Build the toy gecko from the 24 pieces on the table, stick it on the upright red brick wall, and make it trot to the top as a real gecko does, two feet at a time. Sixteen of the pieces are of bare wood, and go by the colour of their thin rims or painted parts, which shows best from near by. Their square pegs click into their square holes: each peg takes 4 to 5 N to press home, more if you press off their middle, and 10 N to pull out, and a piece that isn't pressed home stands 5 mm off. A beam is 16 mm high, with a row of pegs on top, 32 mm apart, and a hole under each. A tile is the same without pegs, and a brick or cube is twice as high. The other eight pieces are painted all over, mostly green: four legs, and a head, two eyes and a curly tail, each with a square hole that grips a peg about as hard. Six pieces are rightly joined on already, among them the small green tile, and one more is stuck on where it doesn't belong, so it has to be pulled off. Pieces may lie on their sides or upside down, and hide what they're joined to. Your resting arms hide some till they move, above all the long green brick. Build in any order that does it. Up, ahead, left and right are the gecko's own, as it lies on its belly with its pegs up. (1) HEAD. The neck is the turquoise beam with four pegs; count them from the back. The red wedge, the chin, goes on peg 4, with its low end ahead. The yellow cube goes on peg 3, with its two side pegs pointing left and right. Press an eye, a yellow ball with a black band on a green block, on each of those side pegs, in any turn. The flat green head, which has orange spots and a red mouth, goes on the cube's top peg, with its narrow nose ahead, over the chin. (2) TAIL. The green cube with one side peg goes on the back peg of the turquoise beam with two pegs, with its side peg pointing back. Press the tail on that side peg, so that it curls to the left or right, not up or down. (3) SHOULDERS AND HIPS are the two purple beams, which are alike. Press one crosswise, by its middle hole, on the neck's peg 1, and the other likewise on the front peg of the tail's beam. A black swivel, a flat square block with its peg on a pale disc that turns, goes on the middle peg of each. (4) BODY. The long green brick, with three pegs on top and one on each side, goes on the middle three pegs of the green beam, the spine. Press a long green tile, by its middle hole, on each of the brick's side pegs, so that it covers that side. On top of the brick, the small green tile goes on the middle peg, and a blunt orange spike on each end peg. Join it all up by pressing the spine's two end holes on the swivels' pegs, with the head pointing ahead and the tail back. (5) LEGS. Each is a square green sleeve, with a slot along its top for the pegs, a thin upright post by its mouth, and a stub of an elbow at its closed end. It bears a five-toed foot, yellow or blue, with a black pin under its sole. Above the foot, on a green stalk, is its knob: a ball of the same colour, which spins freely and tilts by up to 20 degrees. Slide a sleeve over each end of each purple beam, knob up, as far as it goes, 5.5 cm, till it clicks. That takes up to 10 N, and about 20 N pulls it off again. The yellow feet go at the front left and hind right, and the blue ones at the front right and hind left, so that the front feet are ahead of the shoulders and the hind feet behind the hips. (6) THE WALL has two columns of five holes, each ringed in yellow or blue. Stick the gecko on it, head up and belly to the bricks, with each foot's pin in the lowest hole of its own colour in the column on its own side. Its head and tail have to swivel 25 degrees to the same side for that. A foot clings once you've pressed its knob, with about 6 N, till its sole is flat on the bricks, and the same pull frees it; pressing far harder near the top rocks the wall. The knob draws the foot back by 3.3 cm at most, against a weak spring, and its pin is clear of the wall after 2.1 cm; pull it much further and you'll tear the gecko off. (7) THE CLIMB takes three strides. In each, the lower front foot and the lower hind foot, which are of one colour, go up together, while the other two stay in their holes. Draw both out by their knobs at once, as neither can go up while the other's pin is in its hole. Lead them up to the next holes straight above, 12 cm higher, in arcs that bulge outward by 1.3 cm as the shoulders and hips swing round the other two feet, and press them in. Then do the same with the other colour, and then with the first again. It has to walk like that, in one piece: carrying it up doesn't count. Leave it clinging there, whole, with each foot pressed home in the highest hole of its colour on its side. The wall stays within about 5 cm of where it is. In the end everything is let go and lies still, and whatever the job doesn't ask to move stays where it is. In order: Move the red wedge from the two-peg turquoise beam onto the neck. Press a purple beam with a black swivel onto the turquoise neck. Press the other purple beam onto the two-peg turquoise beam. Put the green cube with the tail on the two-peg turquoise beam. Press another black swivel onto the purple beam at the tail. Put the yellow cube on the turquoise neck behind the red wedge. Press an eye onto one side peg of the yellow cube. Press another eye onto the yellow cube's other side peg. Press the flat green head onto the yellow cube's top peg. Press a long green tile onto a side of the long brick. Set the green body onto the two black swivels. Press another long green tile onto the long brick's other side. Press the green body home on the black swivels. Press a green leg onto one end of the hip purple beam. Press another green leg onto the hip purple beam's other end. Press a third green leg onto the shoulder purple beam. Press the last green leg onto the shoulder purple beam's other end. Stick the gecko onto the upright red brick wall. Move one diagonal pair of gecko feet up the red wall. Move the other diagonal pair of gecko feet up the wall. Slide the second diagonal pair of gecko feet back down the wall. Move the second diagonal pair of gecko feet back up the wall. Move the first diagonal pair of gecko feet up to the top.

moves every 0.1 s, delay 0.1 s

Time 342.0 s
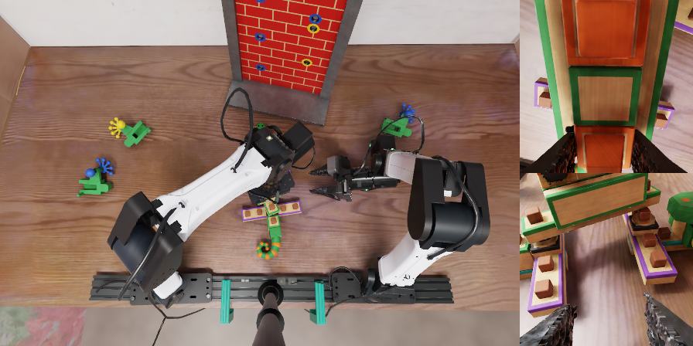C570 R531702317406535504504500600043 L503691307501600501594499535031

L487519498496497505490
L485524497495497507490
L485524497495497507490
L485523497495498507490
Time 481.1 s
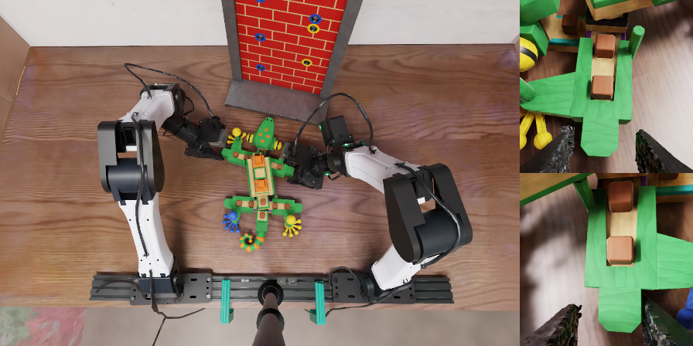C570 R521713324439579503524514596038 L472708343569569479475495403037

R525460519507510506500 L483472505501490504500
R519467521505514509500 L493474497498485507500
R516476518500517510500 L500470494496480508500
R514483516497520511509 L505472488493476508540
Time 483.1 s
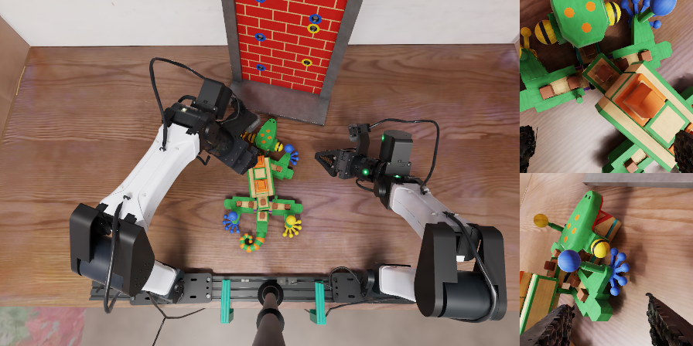C570 R539694334428548551566571527046 L488685328533593512578480440084

R523491519491527510500 L509484493497470509500
R524492519491528510500 L508486493497470509500
R525492520491528510500 L508489494497470509500
R526492520492529510500 L508495495496470510500
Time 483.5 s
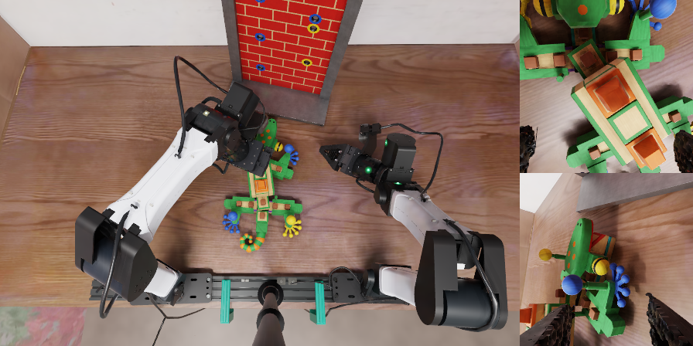C570 R541692337433545559560579507046 L493681325524596514590484460084

R527491520492529510500 L507498495496470510500
R527491519492529510500 L506499496497471510500
R527489520493529510500 L505500497497471510500
R527489520494529510500 L504504499497472510500
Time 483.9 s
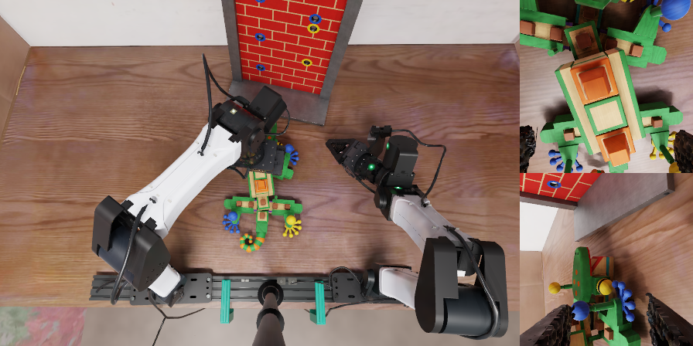C570 R546691340443546569547586482046 L498681321509599509599492488084

R527489520494529510500 L503508500498472509500
R525489518495526508500 L499512502500479507500
R522489516496523506500 L497513503502487505500
R520489515498519504500 L495512503503493503500
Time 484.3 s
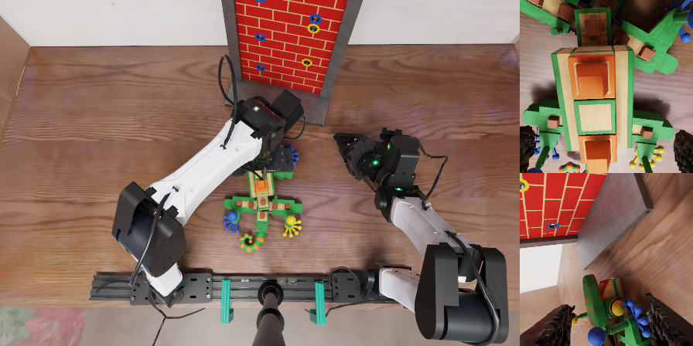C570 R550691342452547574533588466046 L500685321502600506600498508084

R518487515500517502500 L494514500502496503500
R517486515502514500500 L491515496500498505500
R517483516503513500500 L491510496500499505500
R518482518503514501500 L492507497500499504500
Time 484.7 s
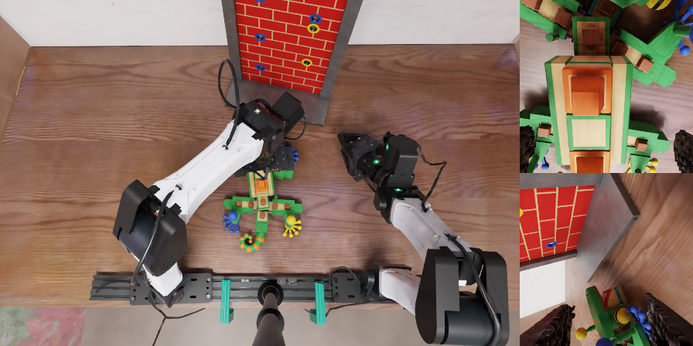C570 R552692342458550576523587456046 L501687322502600508599497512084

R519480519503514501500 L492507497500500504500
R520477520503515501500 L492507497500500504500
R518476520505513499500 L492507497500500504500
R516475520507510498500 L492507497500500504500
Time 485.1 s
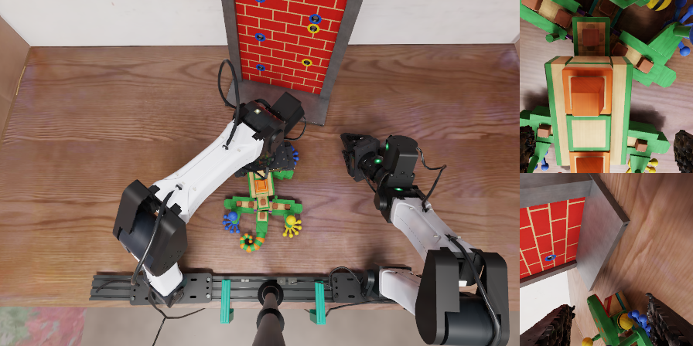C570 R553692342462552576515585449046 L501687322502600508599497512084

R514477518508508497500 L492507497500499505500
R513477518508506496500 L491507496500499505500
R513477518508506496500 L492507496500500505500
R512477518508506495500 L492506496500500504500
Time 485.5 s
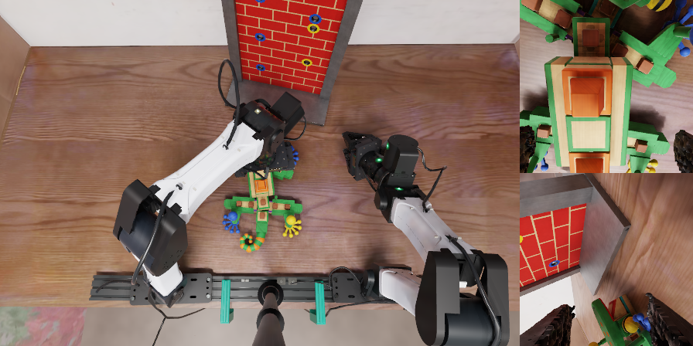C570 R554692343463552577512585448046 L501687322502600508599497513084

R512477518508506495500 L492506496500500504500
R512477518508505495500 L492506496500500504500
R512477517508505495500 L492506496500500504500
R512477517508505495500 L492506496500500504500
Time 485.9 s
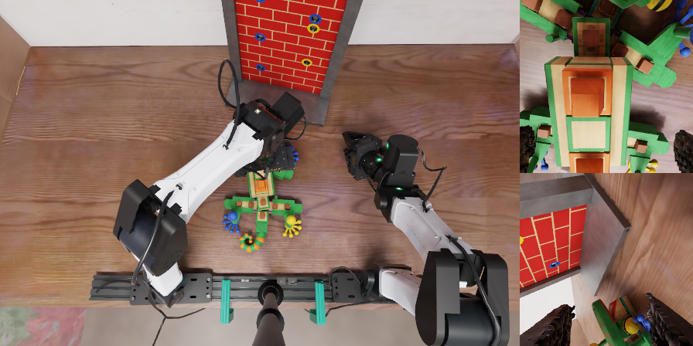C570 R554692343464553577512585448046 L500688322502600508599497513084

R512477517508505495500 L493504498500500504500
R512477517509505495500 L496501499
R512476518509505495500 L498500499
R512477518509505495500 L498500499
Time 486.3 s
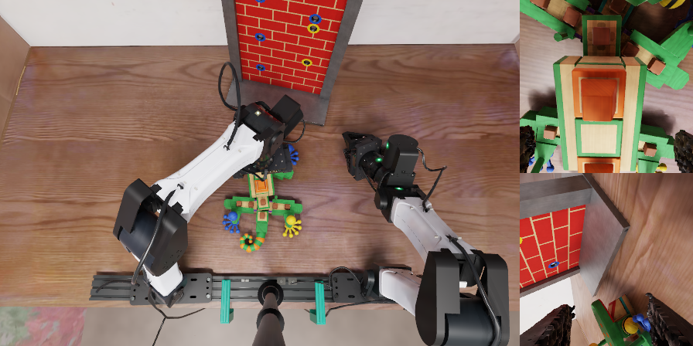C570 R554692343464553577512584448046 L499689322499600508599500513084

R512477517509505495500 L498500499
R512477517509505495500
R512477517509505495500
R512477517509505495500
R512477518509505495500
R510480515507504496500
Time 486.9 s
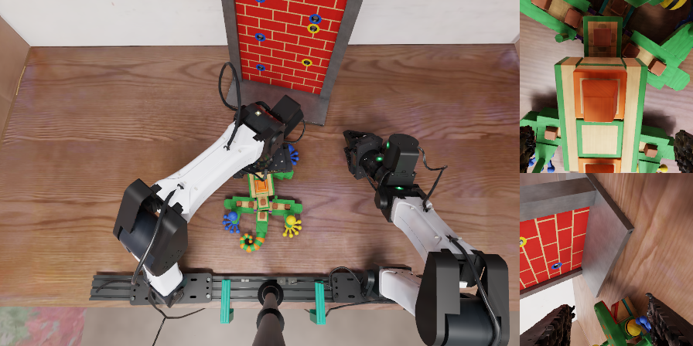C570 R555690344465551578513586450046 L499689322499600508599500513084

R508488509504503497500
R507492506503502497500
R506493506503502497500
R506493506503502498500
R506493505503502498500
R506493505503502498500
R506493505503502498500
R506493505503502498500
R506494505503502498500
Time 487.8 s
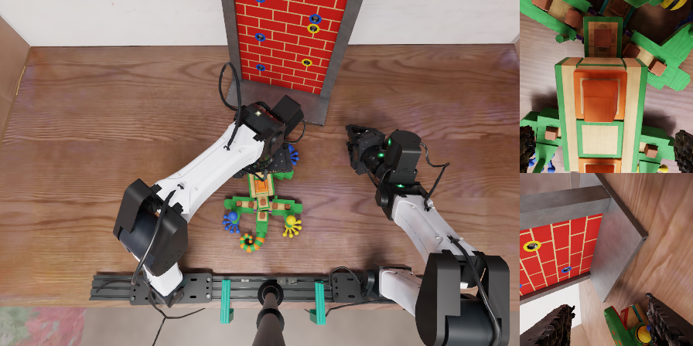C570 R556688346467549580513587452046 L499689322499600508599500513084

R504494505502501498500
R503496504
R503496503
R502498502
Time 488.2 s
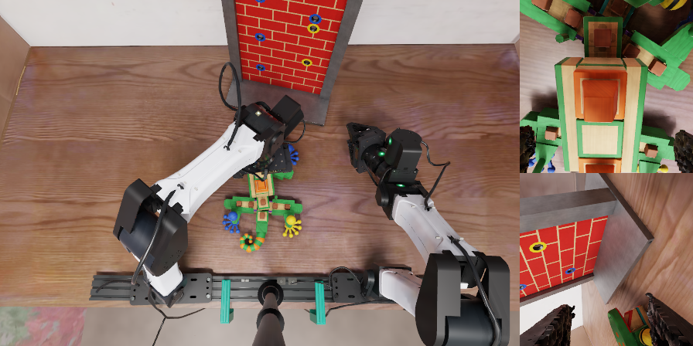C570 R556687347467548581513588453046 L499689322499600508599500513084

R502499502
R502499502
R502499502
R502499502
R502499502
R502499501
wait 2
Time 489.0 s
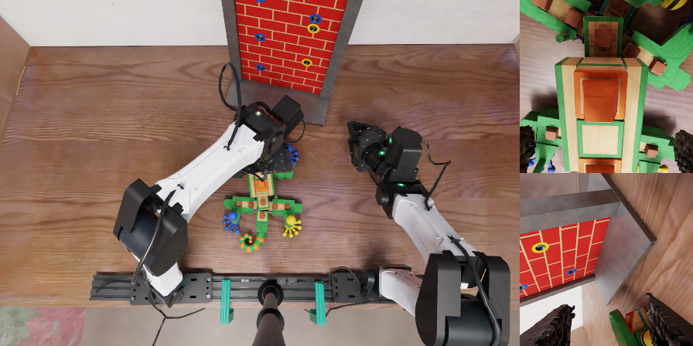C570 R556686347468548582514588454046 L499689322498600508599500513084

hold
L500508500
L499516499501501499500
L499522500
L500519501
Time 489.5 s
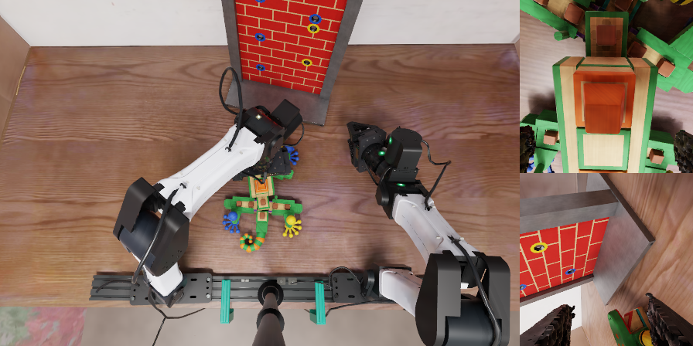C570 R556686347468548582514588454046 L498695321498600507599501513084

L501511502
L501509503
L501509503
L501509503
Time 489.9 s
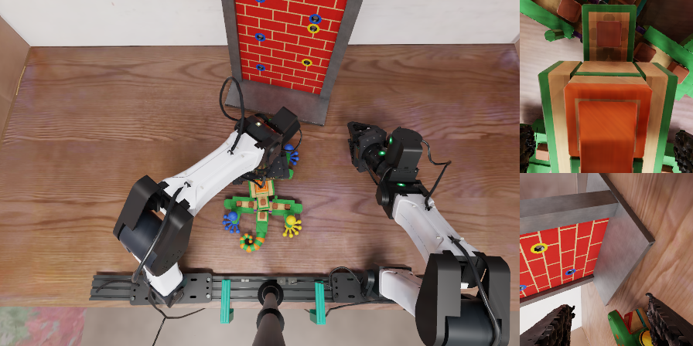C570 R556686347468548582514588454046 L498699321498600508599501512084

L501509503
L501509504
L500510504
L500511503
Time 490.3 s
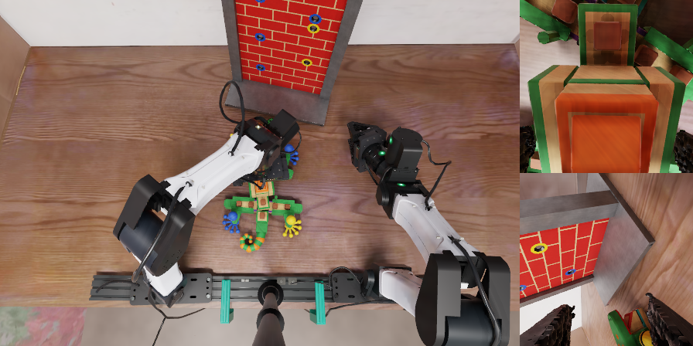C570 R557686347468548582514588454046 L498700321499600509599500512084

L500509503
L500507503
L500505504
L500504503
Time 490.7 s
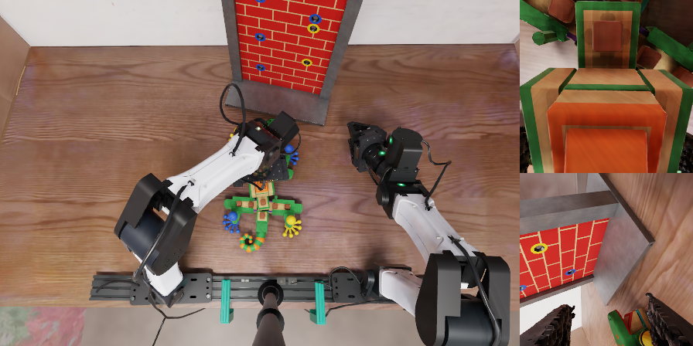C570 R557686347468548582514588454046 L498702321499600509599500512084

L500504503
L500504503
L500504504
L500504504
L500504504
L500504503
L500504503
L500503502
L500502502
L500502502
L501502502
L500502502
L500502503
L500502503
L501502502
L501502502
L501502502
L500502502500501500465
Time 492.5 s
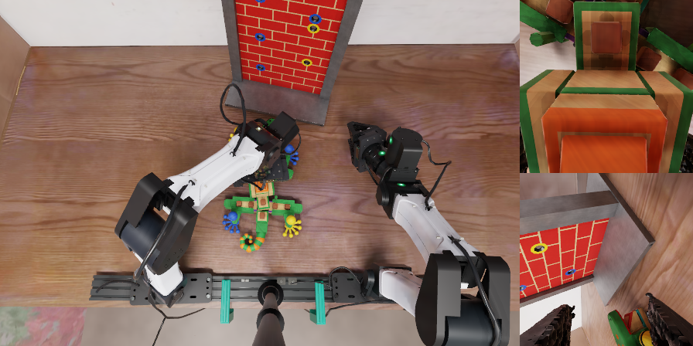C570 R557686347468548582514588454046 L498702321499600509599500512084

L500502503500500500465
L500502503500500500484
L500502502500500500488
L500502502500501500488
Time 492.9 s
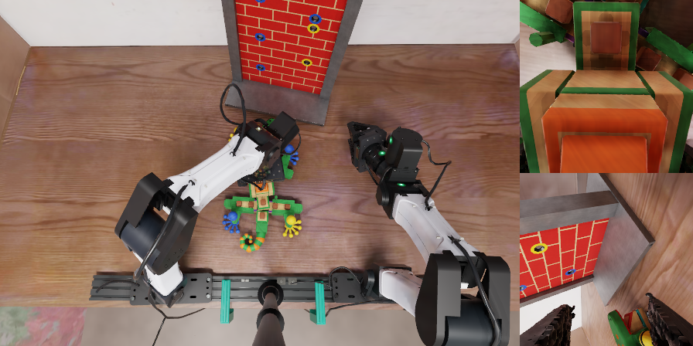C570 R557686347468548582514588454046 L498702321499600509599500512063

L500502502500500500488
L500502502
L500502502
L501496502
L502490502501499499490
L503484504502499499490
L504478506503499498490
L505472508504499497490
L508468511506499495490
L508464512507499495490
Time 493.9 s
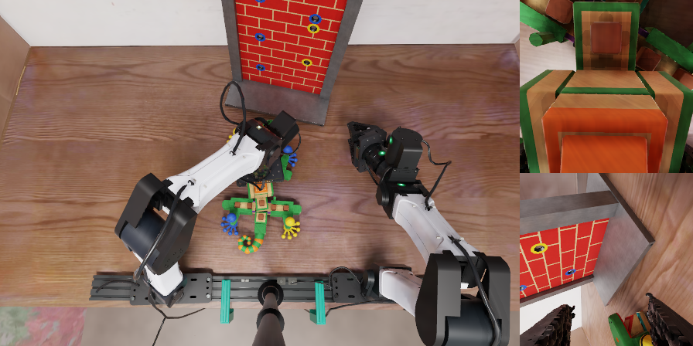C570 R557686347468548582514588454046 L497701320497600507599502512063

L508461512507499495490
L508458512507499495490
L508457512508500494490
L508463512508500494490
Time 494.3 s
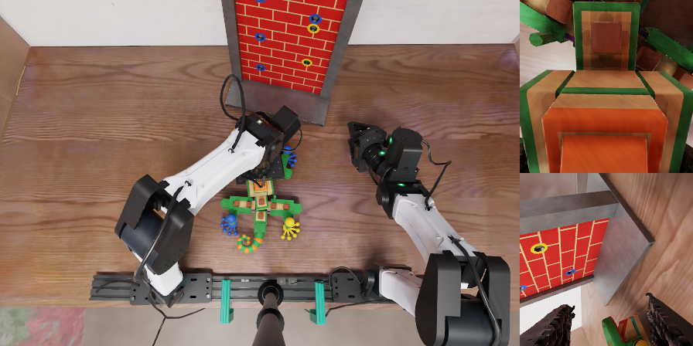C570 R557686347468548582514588454046 L497696320496600506599503512063

L508468512508499494490
L508470511508499494490
L508471511508499494490
L508472511508500494490
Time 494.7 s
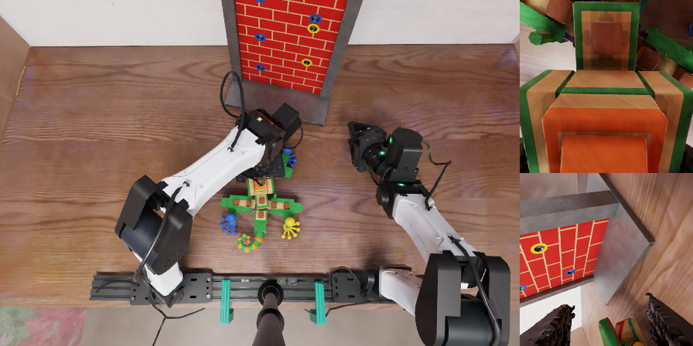C570 R557686347468548582514588454046 L497695320496600506599503512063

L508472511508500494490
L508472511508499494490
L508472511508499494490
L508472512508499494490
L508472511508500494490
L508472511508500494490
L508472511508499494490
L508472511508499494490
L500500500500500500490
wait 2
L501496501
L501495501
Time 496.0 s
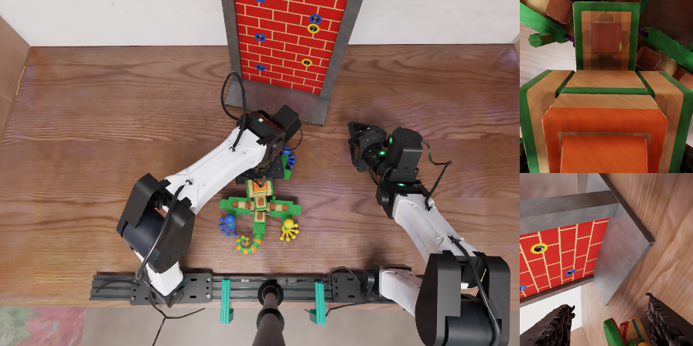C570 R557686347468548582514588454046 L497697319494600504599505512063

L500498501501500500490
L500500500
hold
L501498501
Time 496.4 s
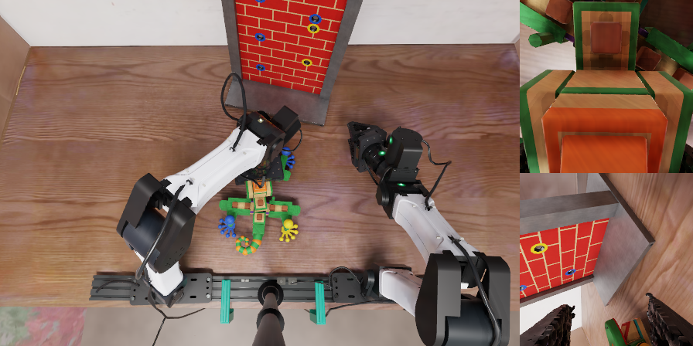C570 R557686347468548582514588454046 L496697319494600503599506512063

L501497502
L502497502
L502497502
L502497502
L501497502
L501497502
L502497502
L501497502
L501497502
L502497502
L502497502
L502497502
L502490503
L502484504
L504477507505501498490
L506472511508501497490
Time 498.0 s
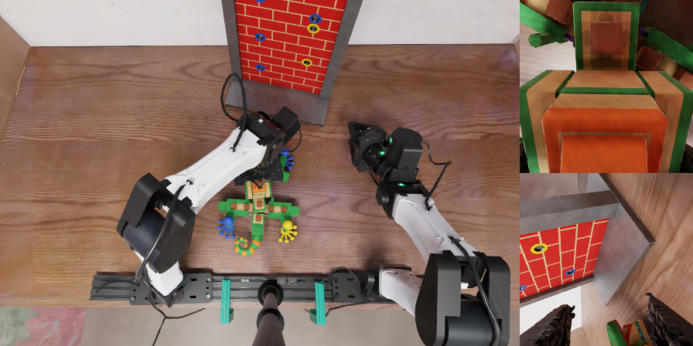C570 R557686347468548582514588454046 L495697318492600502599507512063

L508467514513502495490
L508463515517503494490
L507458515521503492490
L506456517524503492490
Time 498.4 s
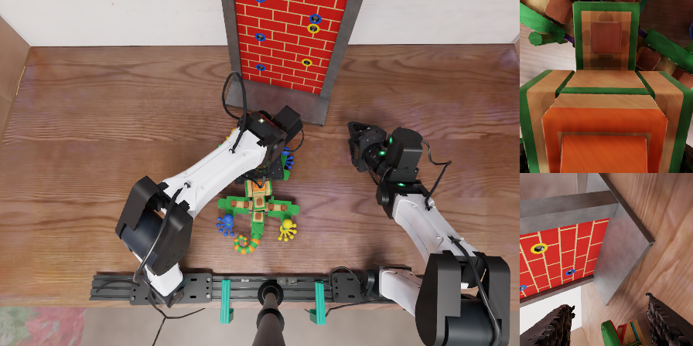C570 R557686347468548582514588454046 L497692321495599511599504511063

L501461514521503494490
L499466512518503496490
L498474510514502497490
L498477507510502498490
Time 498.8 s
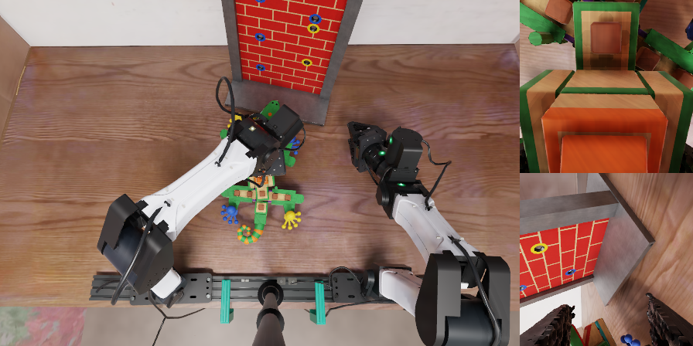C570 R557686347468548582514588454046 L498687323499597525600498509063

L499479505508502498490
L500480505508501498490
L500480505507501498490
L500480505507501497490
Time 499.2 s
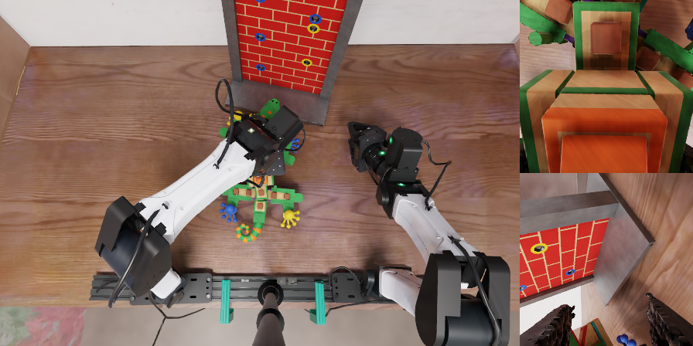C570 R557686347468548582514588454046 L498687324499596527600499508063

L500479505507501497490
L500480505507501497490
L500480505507501497490
L500479505507501497490
L500479505507501497490
L500479505507501497490
L500479505507501497490
L500500500500500500490
L500500500
L500503500
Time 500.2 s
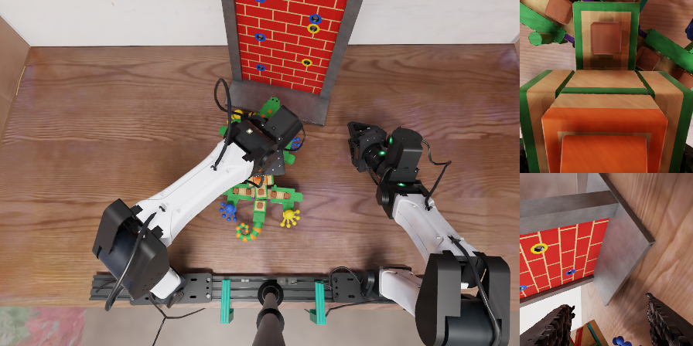C570 R557686347468548582514588454046 L498685324499596528600498508063

L501503500
L501502500
L500500500500500500490
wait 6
L500491503503500500490
L500482505506501499490
L501474509512502499490
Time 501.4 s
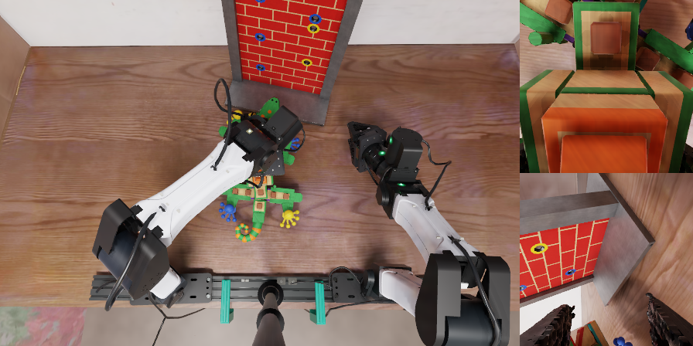C570 R557686347468548582514588454046 L497685323499596528600499508063

L501466512517503498490
L501462516521504497490
L499464517522503498490
L496470516522503500490
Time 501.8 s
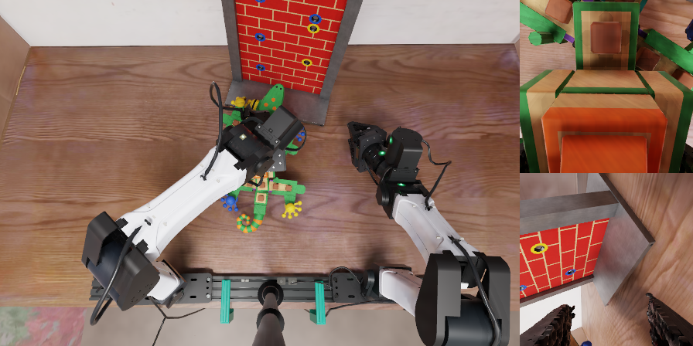C570 R557686347468548582514588454046 L499677327504590543600494504063

L496473517522503501490
L496472519522503501490
L495470520522503501490
L495469521521502501490
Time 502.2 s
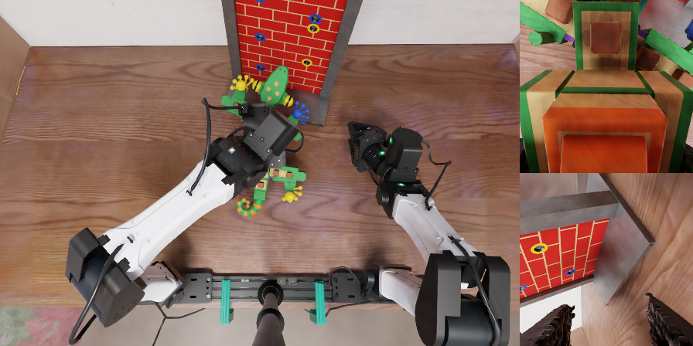C570 R557686347468548582514588454046 L499670333509578563600490498063

L495470521520502501490
L495472521518501501490
L494473520516501502490
L493476518513500502490
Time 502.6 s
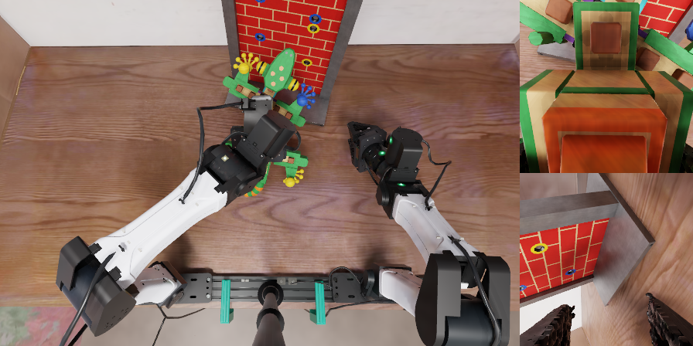C570 R557686347468548582514588454046 L501665337512567573599490492063

L493477518512499501490
L493480513509498500490
L493483509507498499490
L494485507506498499490
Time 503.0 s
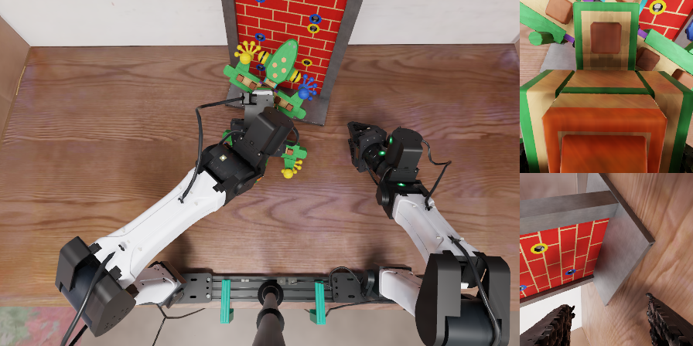C570 R557686347468548582514588454046 L500662340512562577599493490063

L494485506506498498490
L495484506506498498490
L495483506505497498490
L495483507505497498490
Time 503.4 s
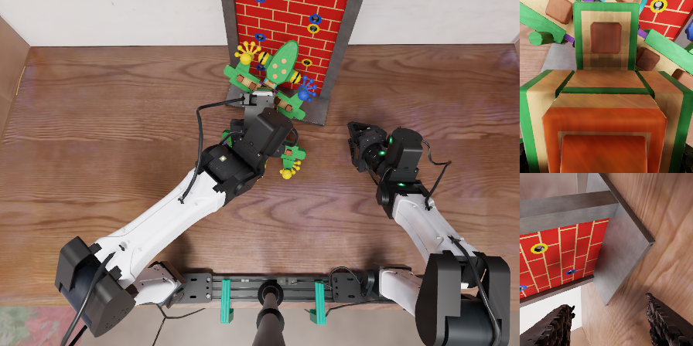C570 R557686347468548582514588454046 L500663340512562577599494489063

L495483507505497497490
L495482507506497497490
L495482507505497497490
L495482507505497497490
L495482507506497497490
L496482507506497497490
L496482506505497497490
L497481516511499497490
L498479526517500496490
L498480531521500497490
L495485529521501500490
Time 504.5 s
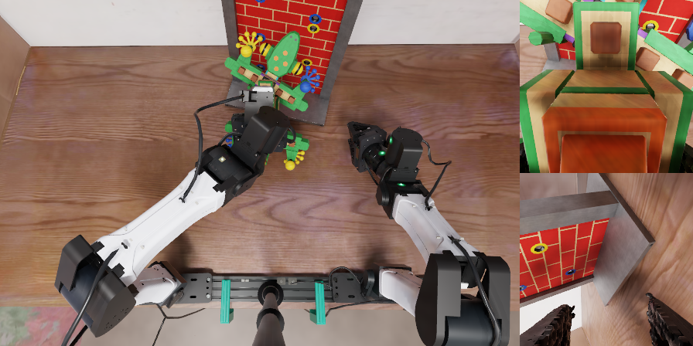C570 R557686347468548582514588454046 L502660345516553583599490487063

L495489527521501502490
L496491527521502502490
L498495527520502503490
L500501526518502504490
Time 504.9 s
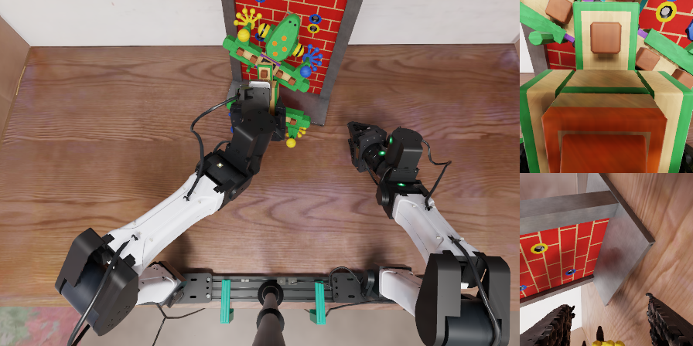C570 R557686347468548582514588454046 L501655355519526595598490483063

L501505526517503504490
L503504526517504504490
L504503526517505503490
L506502524516506503490
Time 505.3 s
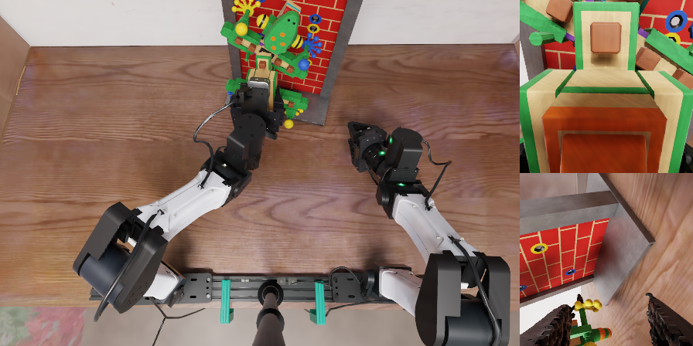C570 R557686347468548582514588454046 L501657362518509598598494482063

L508502518512506503490
L509502515509507503490
L508498513508506502490
L508495512508506500490
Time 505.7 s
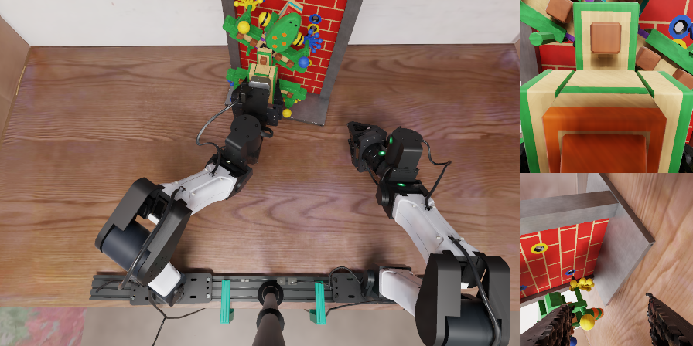C570 R557686347468548582514588454046 L501660368520498598598499480063

L507492512508506499490
L508489512508505499490
L508487513507505499490
L508484513506505498490
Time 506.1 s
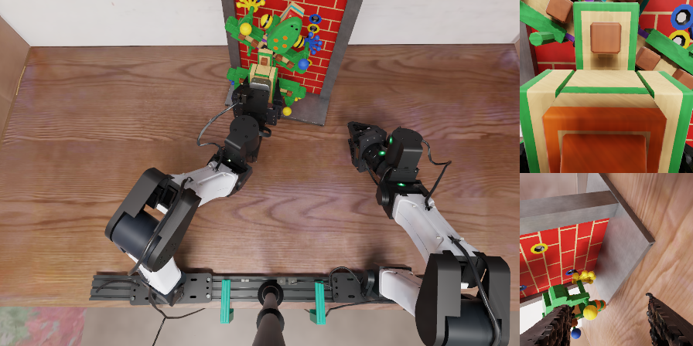C570 R557686347468548582514588454046 L501663370521497598598501479063

L508479512507505497490
L508474510508504496490
L509473509508504496490
L509473508508504496490
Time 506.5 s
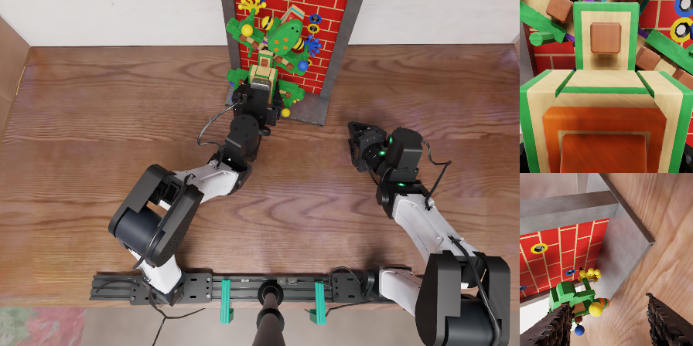C570 R557686347468548582514588454046 L501665371522498598598502478063

L509474508508504496490
L508474508508504496490
L508474508508504496490
L508474508508504496490
L508474508508504496490
L508474508508504496490
L507477506506504497490
L505485503504503498490
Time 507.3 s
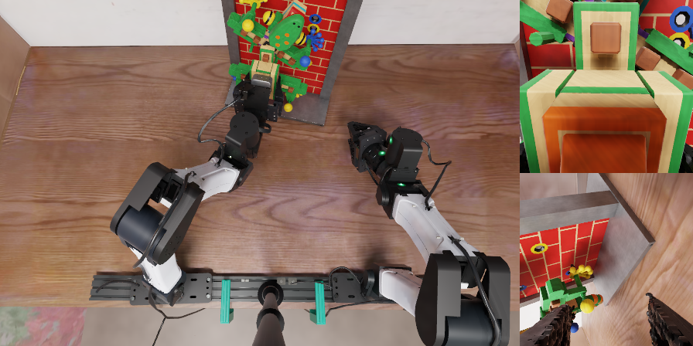C570 R557686347468548582514588454046 L502661373523494597597501477063

L502494501
L501498500
L501498500
L500498500
